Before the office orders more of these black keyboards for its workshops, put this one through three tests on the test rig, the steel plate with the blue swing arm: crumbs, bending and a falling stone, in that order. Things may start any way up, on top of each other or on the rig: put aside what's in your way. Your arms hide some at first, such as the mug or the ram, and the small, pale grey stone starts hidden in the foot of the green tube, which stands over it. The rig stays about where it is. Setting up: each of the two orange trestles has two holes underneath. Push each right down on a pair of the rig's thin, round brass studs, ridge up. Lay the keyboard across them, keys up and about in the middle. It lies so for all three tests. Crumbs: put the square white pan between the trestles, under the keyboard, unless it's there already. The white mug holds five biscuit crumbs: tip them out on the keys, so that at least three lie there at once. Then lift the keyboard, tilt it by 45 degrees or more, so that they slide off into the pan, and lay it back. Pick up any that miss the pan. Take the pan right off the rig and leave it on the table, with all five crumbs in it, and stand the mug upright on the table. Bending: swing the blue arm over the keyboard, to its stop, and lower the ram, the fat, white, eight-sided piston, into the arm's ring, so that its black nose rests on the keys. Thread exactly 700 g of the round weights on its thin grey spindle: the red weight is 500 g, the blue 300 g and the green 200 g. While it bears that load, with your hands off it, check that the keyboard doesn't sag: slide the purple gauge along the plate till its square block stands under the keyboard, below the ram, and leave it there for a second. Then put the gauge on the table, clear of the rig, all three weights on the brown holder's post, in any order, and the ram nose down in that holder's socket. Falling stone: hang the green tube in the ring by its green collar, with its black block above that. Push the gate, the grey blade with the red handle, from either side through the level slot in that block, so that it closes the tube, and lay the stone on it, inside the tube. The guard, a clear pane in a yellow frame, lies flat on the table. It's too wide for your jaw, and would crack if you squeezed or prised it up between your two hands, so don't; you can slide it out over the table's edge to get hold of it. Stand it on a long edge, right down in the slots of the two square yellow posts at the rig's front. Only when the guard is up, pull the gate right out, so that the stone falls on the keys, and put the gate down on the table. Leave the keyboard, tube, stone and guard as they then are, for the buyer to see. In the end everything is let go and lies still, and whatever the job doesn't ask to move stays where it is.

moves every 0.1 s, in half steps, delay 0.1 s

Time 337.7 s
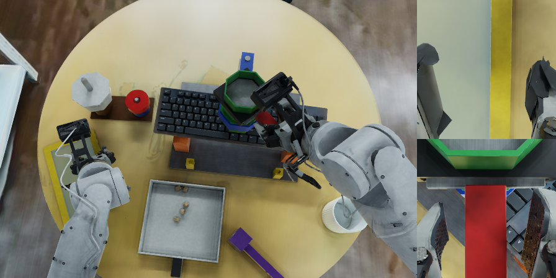C572 R532666316456571555578501562052e606645223 L424716309462576553590517540052e428672200

R516428482
R537420488500514502500
R554436493496526502500
R558468498494532503507e529468491
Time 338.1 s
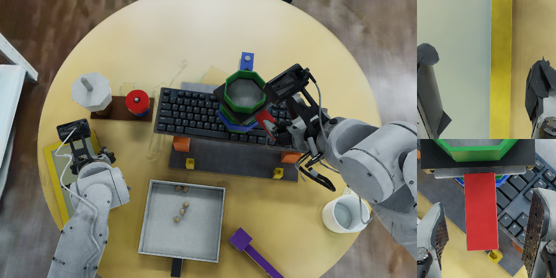C572 R537655313459572556582503557052e609641223 L424716309462576553590517540052e428672200

R557486505494534505507e529470489
R559510504490534503507
R557520505490534503500
R557534505490534503500
